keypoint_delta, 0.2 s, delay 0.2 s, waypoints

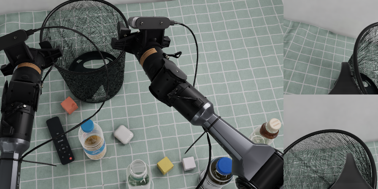R -26 732 504, -36 36 86, 91 33 24, 50. L -253 741 452, -12 54 83, 95 -19 27, 50. Camera 1055, 0 91 40, 100 0 0

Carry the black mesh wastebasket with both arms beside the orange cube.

R504475489506504502498501498 L500472489507490506499496505
